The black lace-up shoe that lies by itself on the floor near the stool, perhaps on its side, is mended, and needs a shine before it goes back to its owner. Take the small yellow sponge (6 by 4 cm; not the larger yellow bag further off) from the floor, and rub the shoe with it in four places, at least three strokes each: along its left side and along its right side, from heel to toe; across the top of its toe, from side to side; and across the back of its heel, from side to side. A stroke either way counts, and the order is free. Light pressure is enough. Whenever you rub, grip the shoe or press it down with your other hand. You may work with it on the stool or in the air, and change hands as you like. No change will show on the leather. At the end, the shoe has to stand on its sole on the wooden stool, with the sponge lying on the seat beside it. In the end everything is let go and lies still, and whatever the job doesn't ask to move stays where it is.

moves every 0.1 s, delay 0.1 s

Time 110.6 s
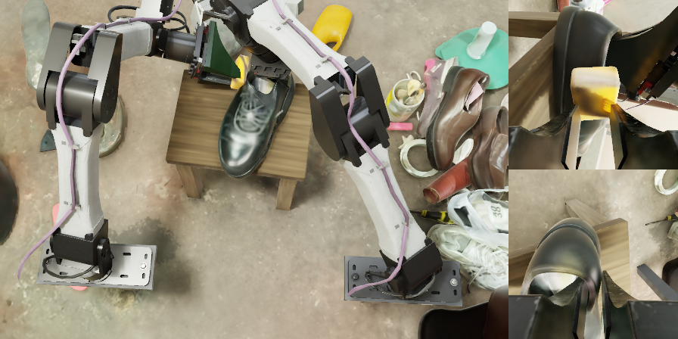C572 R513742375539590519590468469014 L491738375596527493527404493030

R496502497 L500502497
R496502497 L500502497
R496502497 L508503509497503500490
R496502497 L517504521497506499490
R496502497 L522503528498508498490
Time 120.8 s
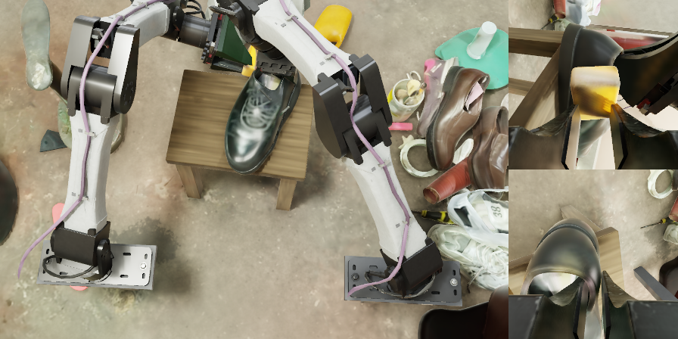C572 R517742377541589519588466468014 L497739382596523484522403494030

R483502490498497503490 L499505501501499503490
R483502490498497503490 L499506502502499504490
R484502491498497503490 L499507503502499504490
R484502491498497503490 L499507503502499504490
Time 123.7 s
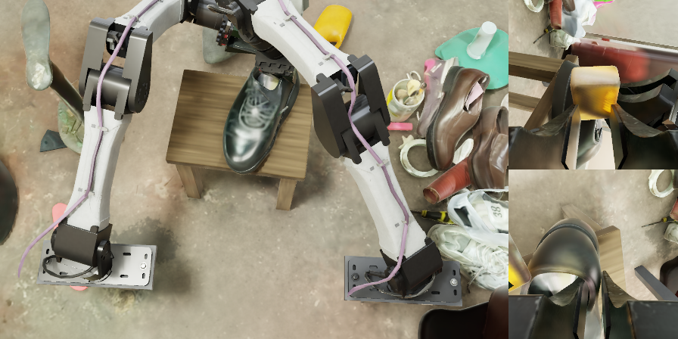C572 R515742377540590518589467468014 L503736394596524485524403498030

R497481506500476500490 L465498494492492499490
R495480509501470499490 L466492493495491499490
R491478511503467500490 L472479500502491497490
R488476514504466500490 L476474504506491496490
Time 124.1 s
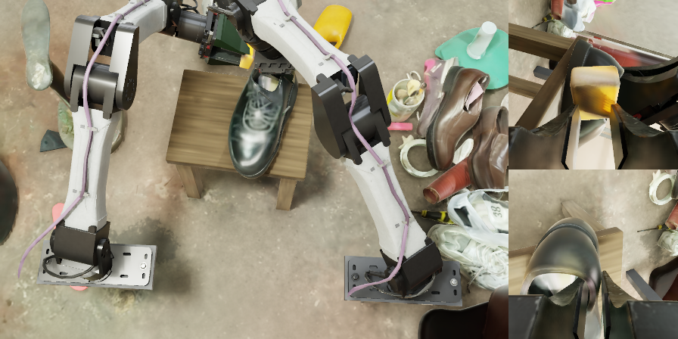C572 R515742377537590521593465486014 L493740387596525489526405514030

R485475516506465501490 L477477503506491496490
R482473517507465502490 L477482502504491497490
R479472517508464502490 L478485501503491497490
R476471517508464503490 L478486500503491497490
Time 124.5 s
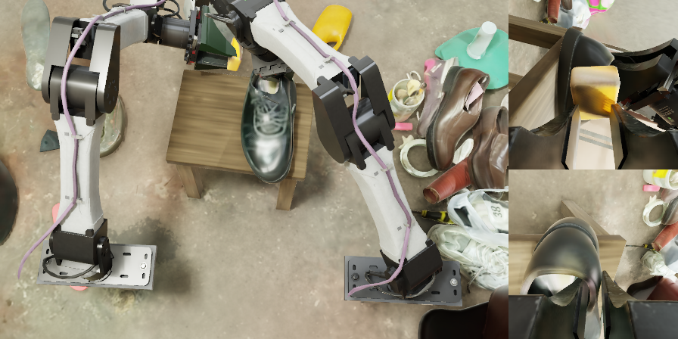C572 R513742378530591528593466511014 L487737384597524497524404517030

R475470515509464502490 L479485500503491497490
R476469514509464502490 L479485500504491497490
R476467513509465501490 L480485500504491497490
R475466512509465501490 L480486500504491497490
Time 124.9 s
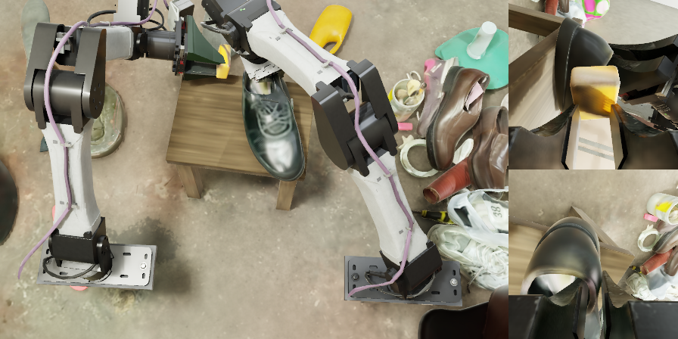C572 R507742379519592535588468536014 L482736379597522505521405522030

R475465511509465501490 L481486500504492496490
R476465509509465501490 L481486499504492496490
R477464507509466501490 L482486498504492496490
R478463506510466500490 L482485497504492496490
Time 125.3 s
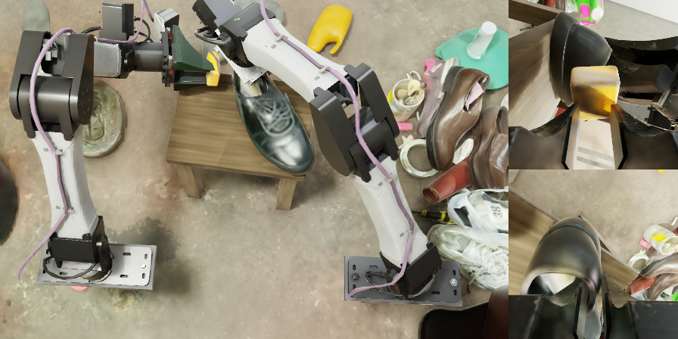C572 R500742379506592539575471559014 L477736374597520512517405526030

R478463505510466500490 L483485496505493496490
R478462504510466499490 L483485496505493495490
R479462504511466499490 L484485495505493495490
R480462503511466499490 L484485493505494495490
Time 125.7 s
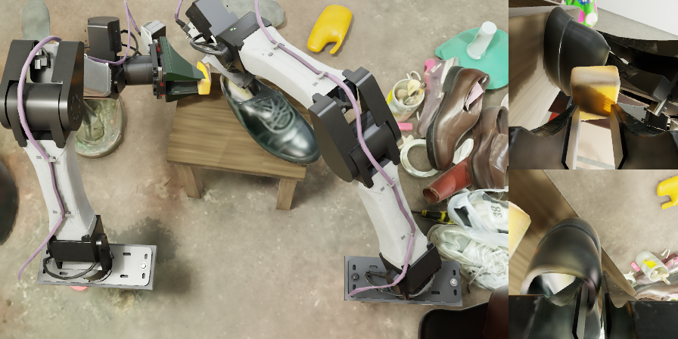C572 R492742378492592538557473577015 L473735369597518518512405529030

R480461503512466499490 L486483493506494495490
R480461504512467500490 L487483492507494495490
R486462506512475500490 L491484497507496496490
R487462507512476500490 L493485498507497496490
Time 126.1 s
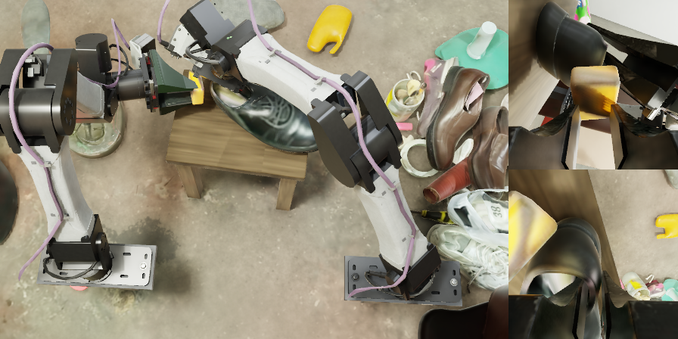C572 R487742375481592534536474590014 L470734364596515524507405531030

R488462507513477500490 L494485500508497496490
R487462507513477500490 L493487497507496496490
R490462508513482500490 L493488500507497497490
R491463509513483500490 L494489502507497497490
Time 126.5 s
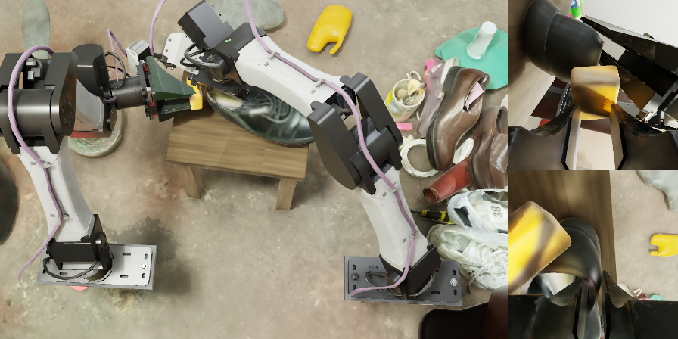C572 R484742374475592531522475594014 L470732361596512526504404529030

R492464509513484500490 L496491501506497498490
R491465509514483500490 L496494498505497497490
R491466509514482500490 L497496498504497498490
R491466509514483501490 L497497501505497498490
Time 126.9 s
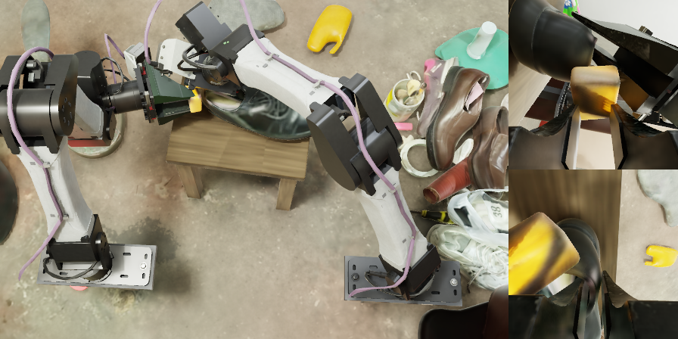C572 R482742373472592529513474596014 L470730359596509527501404526030

R493466510513487501490 L497500503504497499490
R494466510513490501490 L497501505503497499490
R495467511512491501490 L497503505502497500490
R496467511512492501490 L497504506
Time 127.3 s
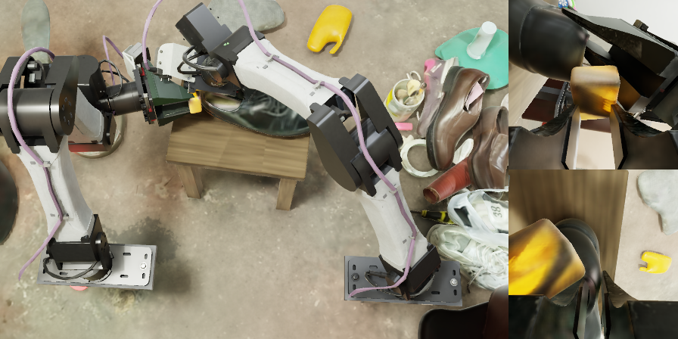C572 R481742373470591527508474596014 L470729358596507528500403524030

R496466511512492501490 L497504506
R496466511512492501490 L497504506
R497467511512494500490 L497502506
R502469510511496499490 L497501505
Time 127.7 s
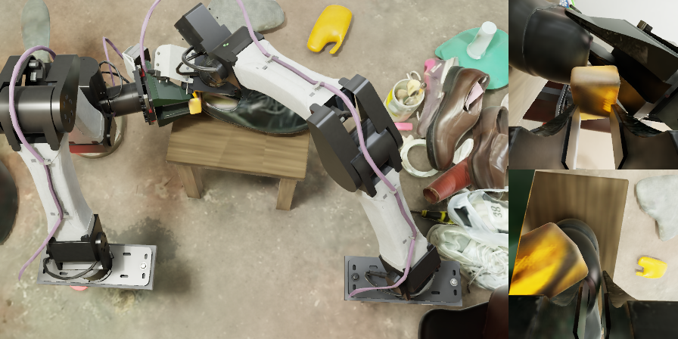C572 R478740373465589528503471596014 L470730358596507529500403524030

R507475508508499498490 L499500504
R508481507506501498490 L500501503
R508489506504502498490 L501501502
R507495504502503498490
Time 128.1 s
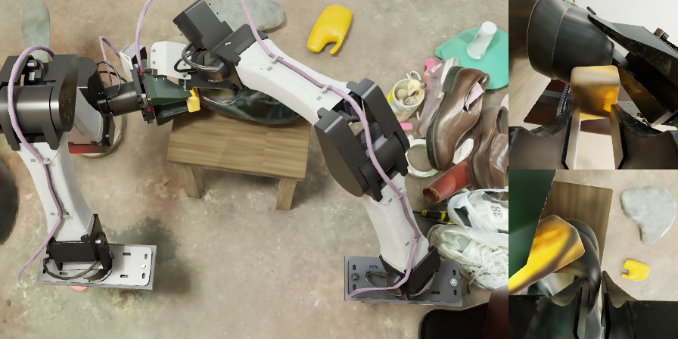C572 R478734374464587533500465594014 L469730359595507531500403522030

R506500502500503498490
R505503502500502498490
R505503501
R504503501
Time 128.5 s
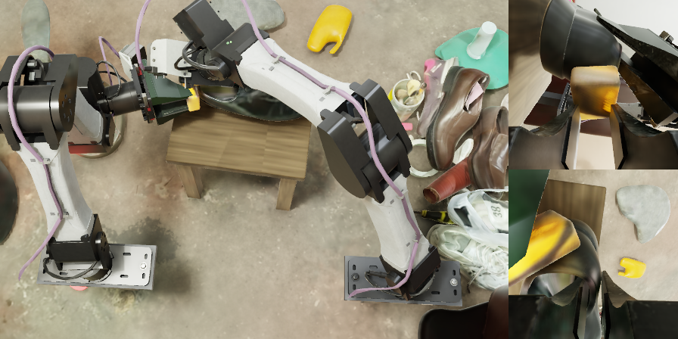C572 R478733375464587534501464593014 L469730360595507531500403523030

R503503500
R503503499
R502503499
R502503499
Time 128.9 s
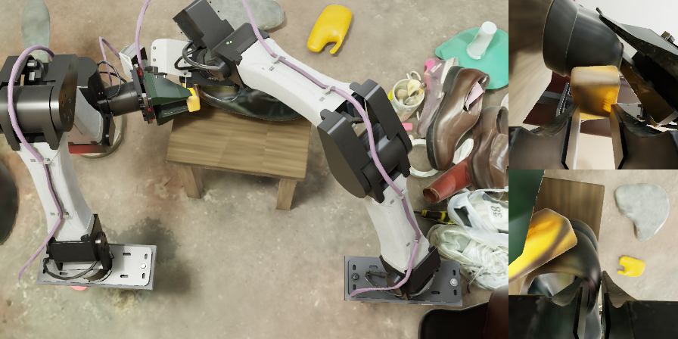C572 R479733375465587535501463593014 L469730360595508531500403524030

R501503499
R501503499
R501503498
R501503499
R501503499
R501503499
R500502499
R500502499 L508501501
R500502500 L516503502
R500502500 L517503508
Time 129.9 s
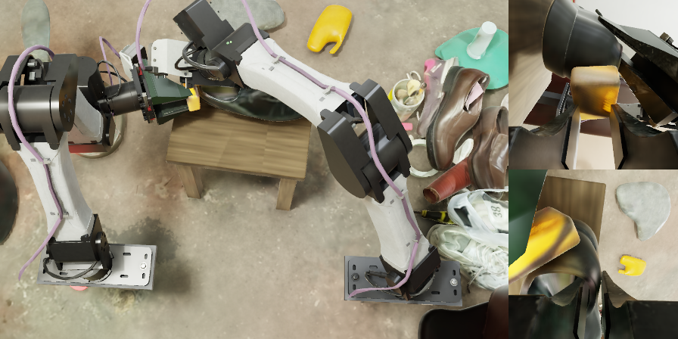C572 R479733375466588534501464593014 L470730360595508530500403524030

R499502500 L514502514501500501490
R495500501 L505501525501501502490
R491500500500498503490 L500501531
R490501497499498503490 L497503531500501503490
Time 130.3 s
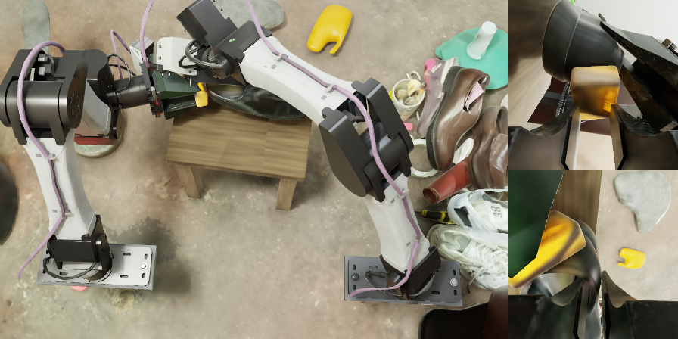C572 R483733377470588537503462592014 L473730365596507526501403524030

R488501494498497503490 L495506526499500504490
R487502493498496503490 L496507518499498504490
R487502493498496503490 L498508518499497504490
R488502493498497503490 L499508516500498504490
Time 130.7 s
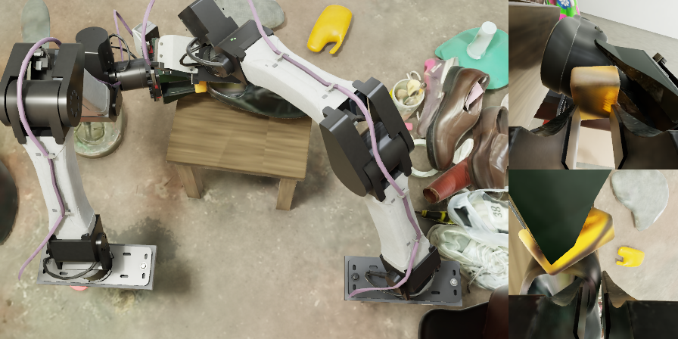C572 R483733377470588537503462592014 L472730370597509522503403525030

R489502494498497503490 L500507518500498505490
R489502494498497503490 L501507519501497505490
R489501495498497503490 L501508521502496505490
R489501495498497503490 L501508520502496505490
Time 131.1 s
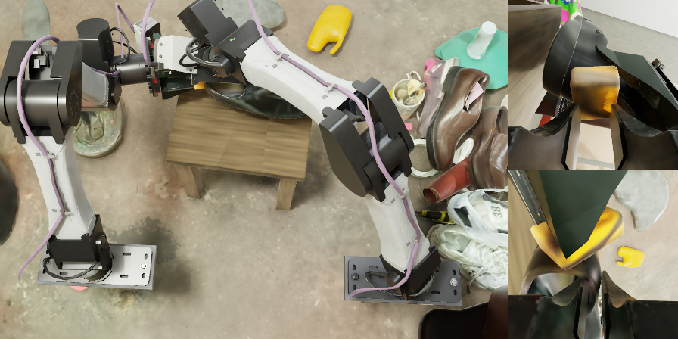C572 R483733377470588537503462592014 L472730372598510519504404527030

R489502494498497503490 L501508521503496506490
R489501494498497503490 L502508519503495506490
R489502494498497503490 L501508517504494506490
R489502494498497503490 L501508515504494505490
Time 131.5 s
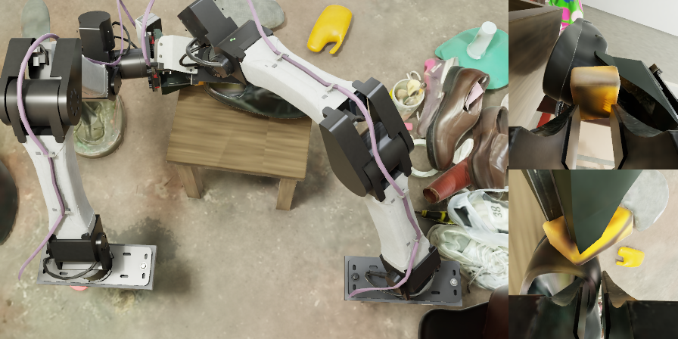C572 R483733377470588538503462592014 L472731374598510517505404528030

R489502494498497503490 L501508514504494505490
R489502494498497503490 L501508514504494505490
R489502494498497503490 L501508514504494505490
R489502494498497503490 L501508514504494505490
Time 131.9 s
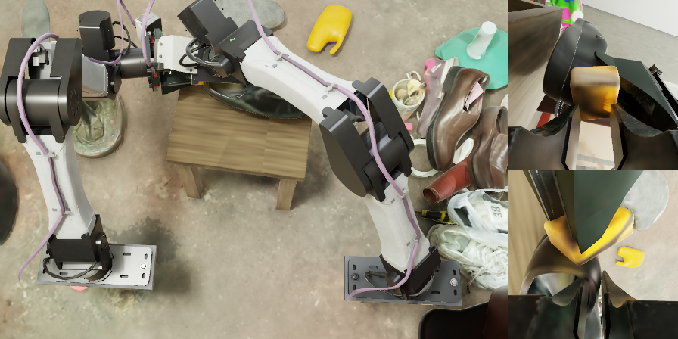C572 R483733377470588538503462592014 L472731374598511517505404529030

R489501494498497503490 L501508514504494505490
R489502494498497503490 L501508514504494505490
R489501494498497503490 L505509520504496507490
R489502494498497503490 L509509527503498509490
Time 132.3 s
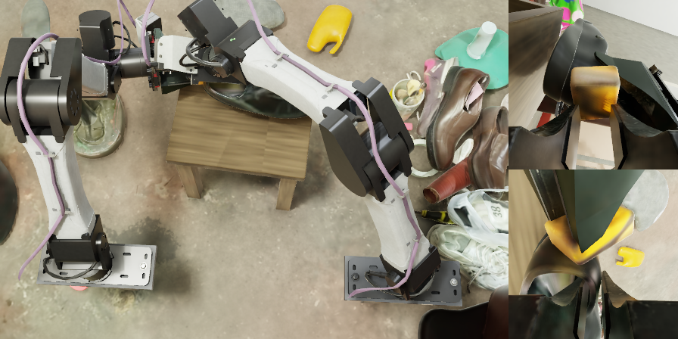C572 R483733377470588538503462592014 L472731374598511517506404529030

R489501494498497503490 L511510533503500511490
R489502494498497503490 L514511532503502512490
R496501500 L513514517499503509490
R511500512502504498490 L509516507495502506490
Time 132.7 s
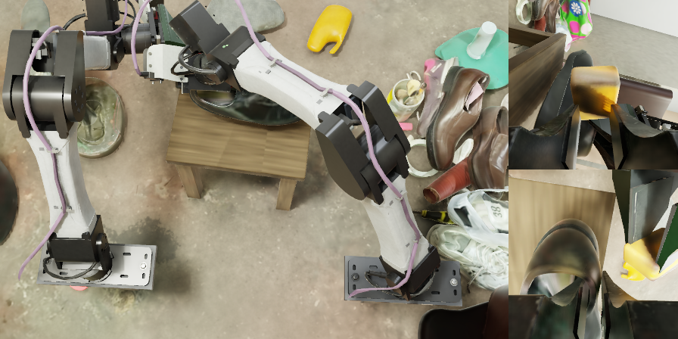C572 R474733370461587530497467594014 L474730387597518517515403521030

R519501517503506496490 L491511492494500503490
R519501517503506496490 L477502485496498500490
R514500512503504496490 L473495483
R507501506502502497490 L470490473500496496490
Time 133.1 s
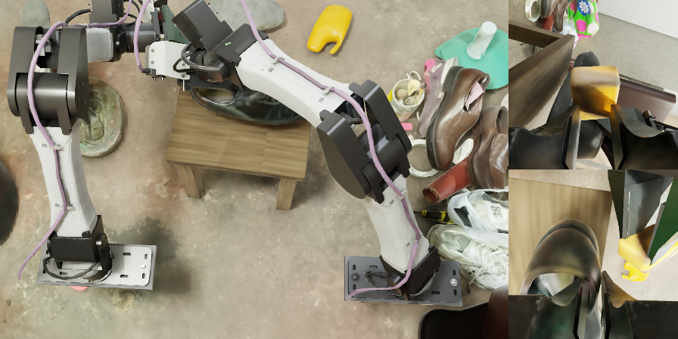C572 R478733374464587533501466594014 L471735385596522517517405527030

R502501501 L473481464503495493490
R500502499 L481477463505497492490
R500502499 L492477465508497491490
R500502499 L501479465510496491490
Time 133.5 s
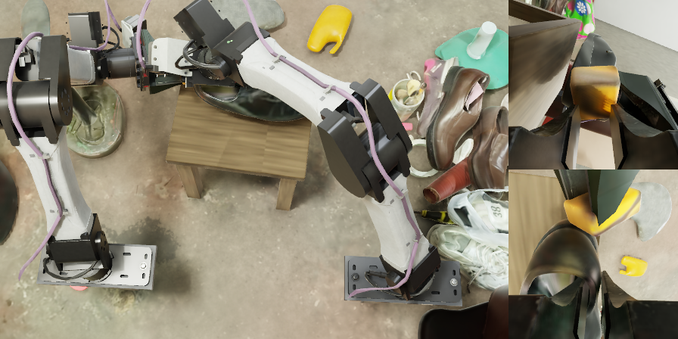C572 R479733375465587534502464593014 L465734374595519523511406532030

L506482458509495491490
L505479474510497493490
L514478484513498494490
L525481486513498495490
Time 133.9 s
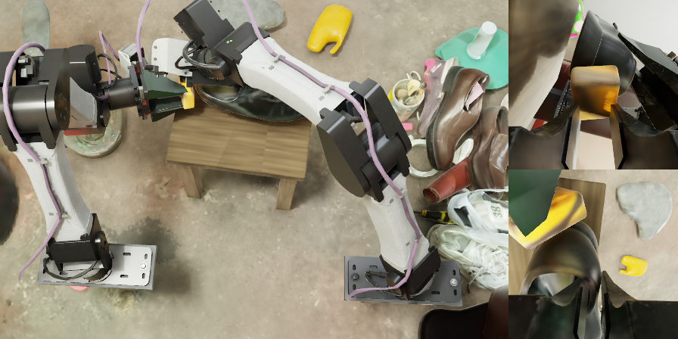C572 R479733375465587534502464593014 L466733364595512529502405531030

L525489490509499497490
L517495502504499499490
R496498501 L506495521504501501490
R494498501 L500496535503503502490
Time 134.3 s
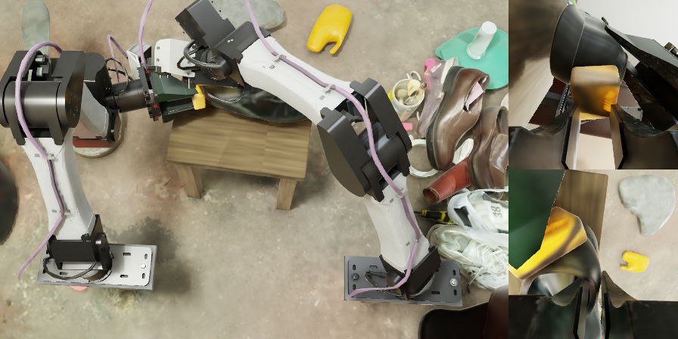C572 R481734376469588535502464593013 L472732363595509529501404527030

R493499498 L498498535503503503490
R491500493499497502490 L500505533500503505490
R489501490498497502490 L503511530497503507490
R489501490498497502490 L507513529496504508490
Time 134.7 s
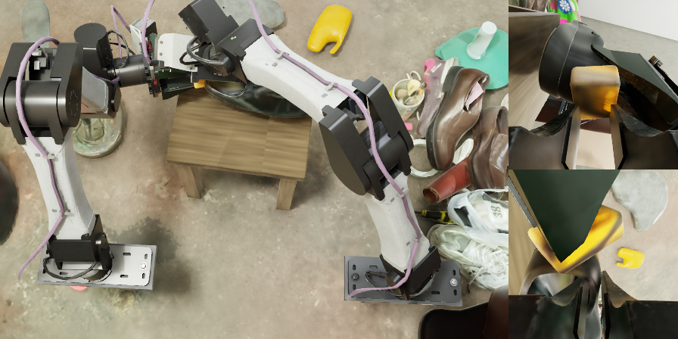C572 R483733378470587538504462592013 L472730373597509522504403523030

R489501490498496503490 L509514528497503510490
R488501489497496503490 L511515524497503511490
R493501493498498502490 L513517517495505511490
R504500502 L511517509494505508490
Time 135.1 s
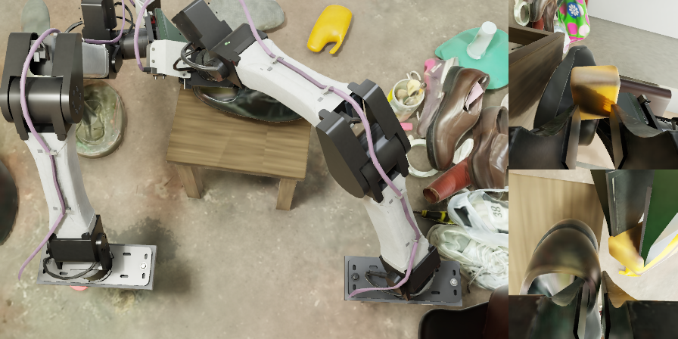C572 R476733373463587532499465594013 L473730386597517519513403521030

R512500508501504498490 L508515505494503505490
R514500510501505498490 L492509492494500502490
R513500509501504498490 L478501485496499500490
R509500506501503498490 L473495483498498499490
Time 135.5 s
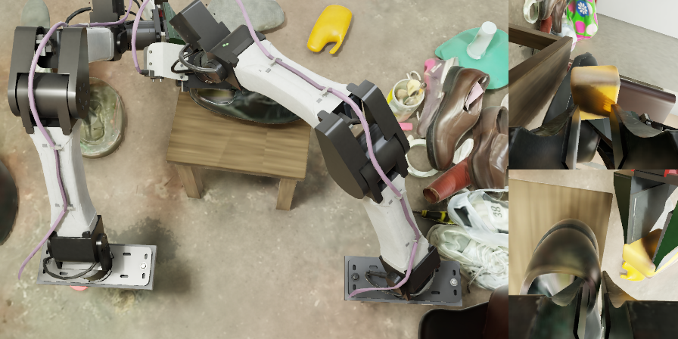C572 R477733374464587532500465594013 L474733387596521516517405525030

R505500502501502498490 L470491472499496496490
L473483462502495493490
L481478462505497492490
L492477465508497491490
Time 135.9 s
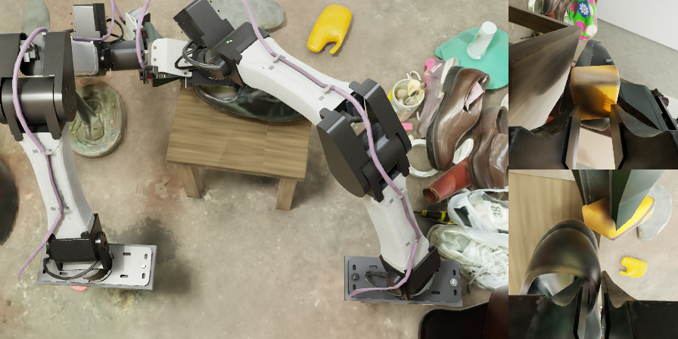C572 R479733375465587534501464593013 L465735376595521522513406533030

L500479465510496491490
L506482458509495491490
L504479474510497493490
L514478484513498494490
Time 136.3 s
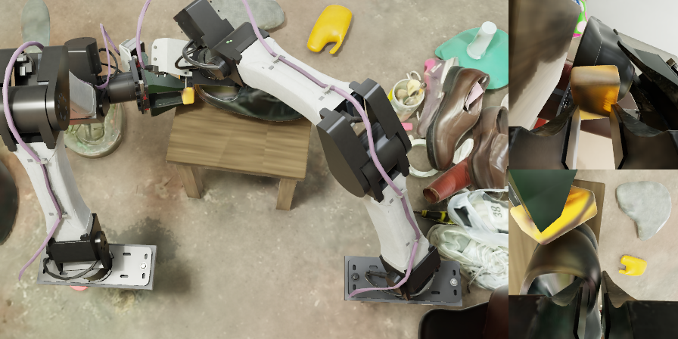C572 R479733375466587534502464593013 L466736363595514527504406535030

L525481487514498495490
L525489491509499497490
L518495502505499499490
R496498501 L506494521504501501490
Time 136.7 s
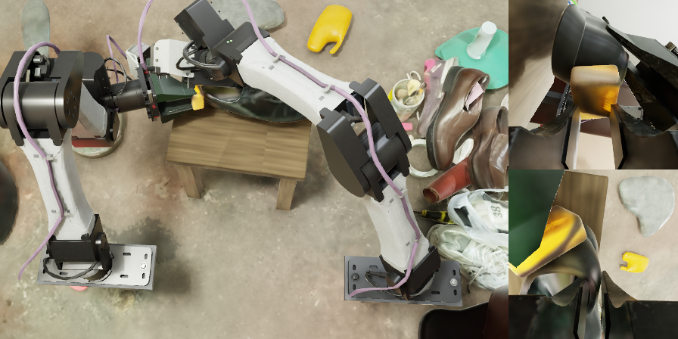C572 R481734375469589534502465594013 L471733362595509529501404528030

R493498501501499503490 L499496535504503502490
R492499498500498503490 L498498535503503503490
R490500493498497503490 L500504533500503505490
R488501490497496503490 L502511531497503507490
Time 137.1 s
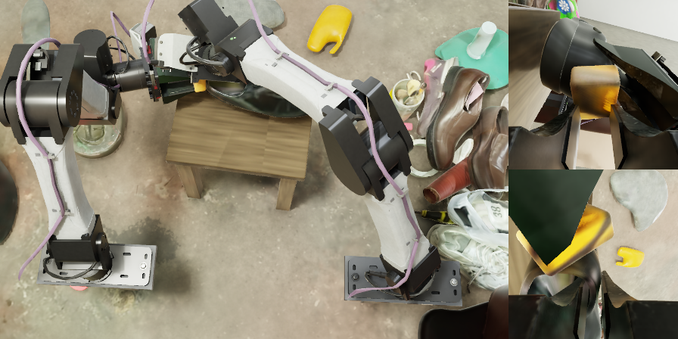C572 R483733378470587538504461592013 L472730371597509524503403523030

R488501490497496503490 L506512530496504508490
R488501490497496503490 L509513529497503510490
R487501489497495503490 L510515525497502511490
R491501492498497502490 L513517517495505511490
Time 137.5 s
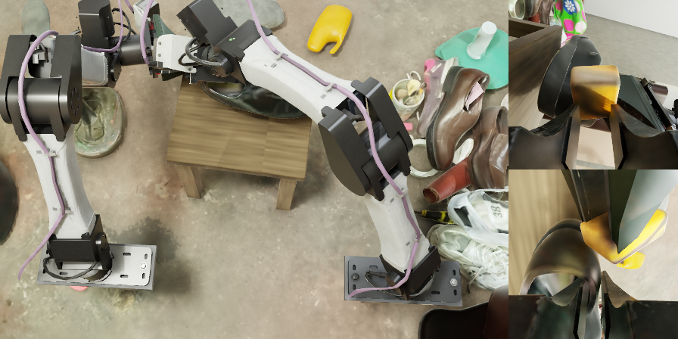C572 R479733375466588534501464593013 L472729383597515520510403521030

R503500502 L511517510494504508490
R512500509502503498490 L508515506494503506490
R515500512502504497490 L492508493495500502490
R513500510502504497490 L478501485497498500490
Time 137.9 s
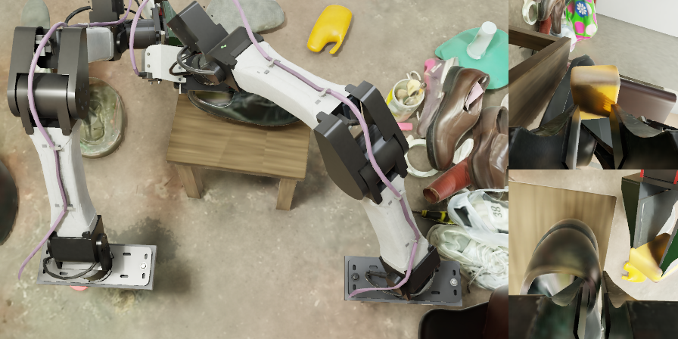C572 R477734373463587532500466594013 L474732388596521516517404524030

R509500507502503498490 L473496482498498498490
R505500503502501498490 L470491471499496496490
R502500501 L473481464503495493490
L481476463506497492490
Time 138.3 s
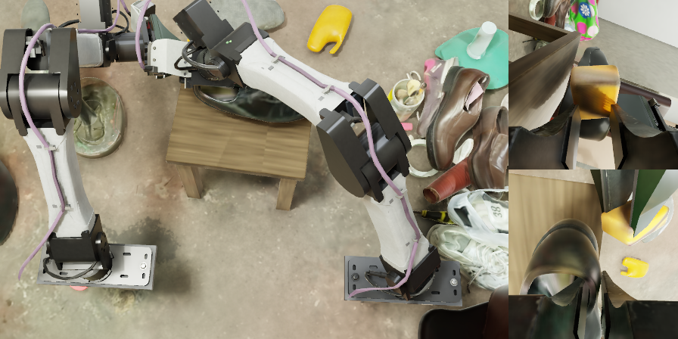C572 R479733375465588533501465594013 L466736380595522521514406532030

L492476465508497491490
L500479466510496491490
L506482458509496491490
L504480474510497493490
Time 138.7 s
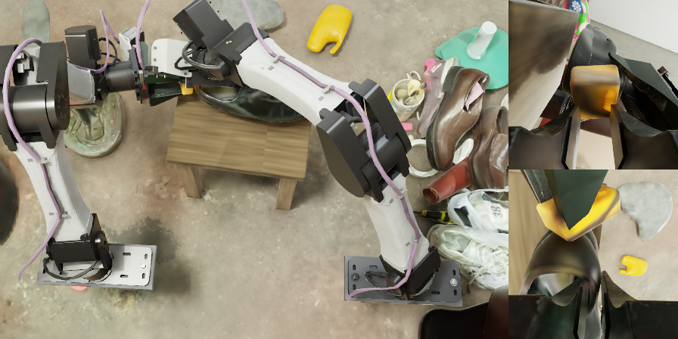C572 R479734375466588534502464593013 L466736366595515526506406534030

L515478483512498494490
L525482486513498495490
L525489491509499497490
L517495502505499499490
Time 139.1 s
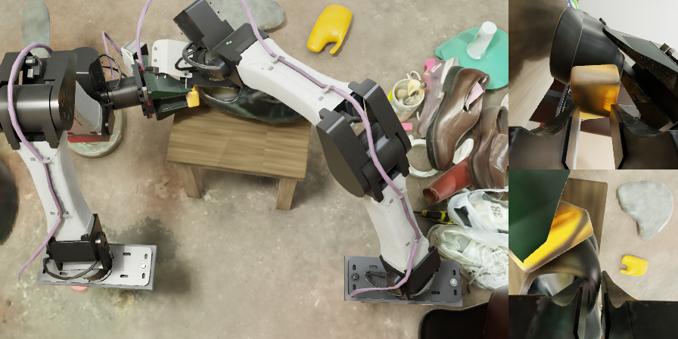C572 R480735375468588534501465593013 L471733362595509529501404527030

R495496501 L506494521504501501490
R494495500 L500496534503503502490
R493496498 L498498534502503503490
R491498493498498502490 L500504533500503505490
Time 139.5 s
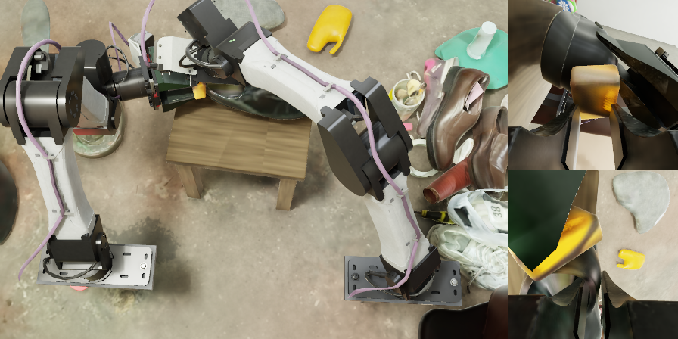C572 R482734378470587538504462592013 L472730370596508526502403523030

R489498491497497503490 L503511529497503507490
R489498491497497503490 L502512522497502506490
R489498491497497503490 L505513521498501507490
R489498491497497503490 L508515517497502508490
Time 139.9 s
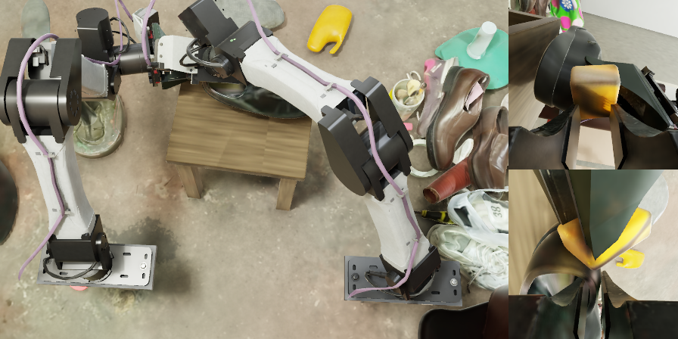C572 R481734377468588536503462593013 L472730378597512521507403523030

R494497496 L508515512497502508490
R503497503 L509513508496503507490
R512497510502504498490 L507512503496503506490
R515499511502505497490 L506511504496503505490
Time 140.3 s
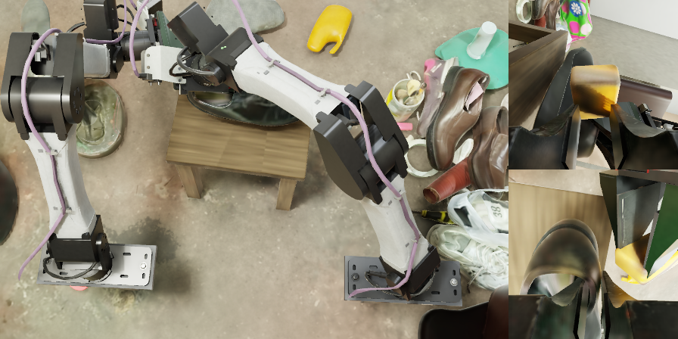C572 R475734372462587531498466594013 L473731383597518519513404524030

R514499510502505497490 L506509504497503505490
R511499507502504497490 L506508502497503504490
R507499504502503497490 L506508501498503503490
R503499501 L505507502498502502490
